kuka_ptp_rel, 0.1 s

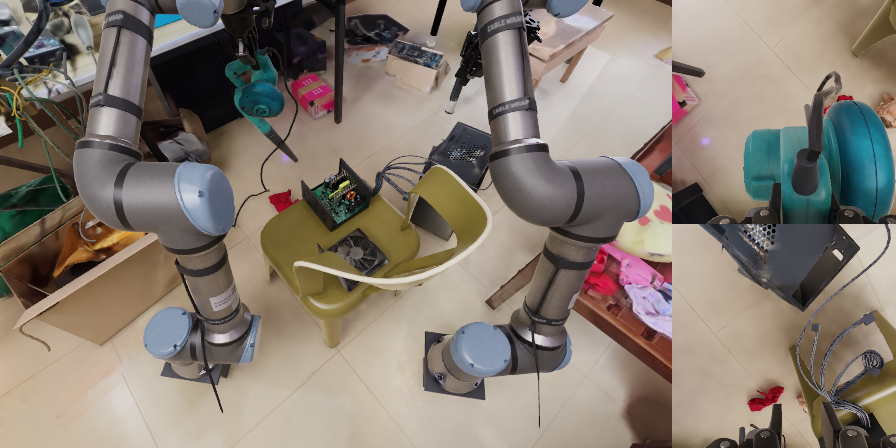R joints -77 -116 -38 -117 107 87, 636 -333 656, -6 29 -96, -98 -19 0, 30. L joints -84 -108 -51 -99 85 91, 653 219 671, 22 -9 -97, -98 0 -22, 29. Camera -187 -35 1225, 52 2 -85, 5 -100 1

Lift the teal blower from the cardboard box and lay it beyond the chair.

R: GRIP(30.4)
L: PTP_REL {A1 -0.62, A2 -1.14, A3 -0.04, A4 1.46, A5 -0.53, A6 -2.61}
L: GRIP(0.0)
